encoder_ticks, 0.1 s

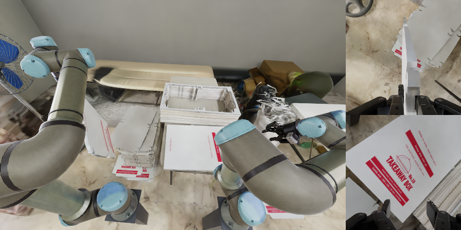R joints 25 -105 115 -91 -64 -31, 369 -508 269, 34 32 -88, 50 73 46, 60. L joints 110 -90 78 -78 -90 -188, 410 601 415, 0 0 -100, 48 -88 0, 16. Camera -124 37 912, 69 4 -72, 7 -100 2
2331,854,3355,1014,1321,1699,60,3296,1027,2934,1158,1027,-89,16

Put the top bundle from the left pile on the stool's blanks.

2331,854,3355,1014,1321,1699,60,3296,1024,2939,1154,1028,201,0
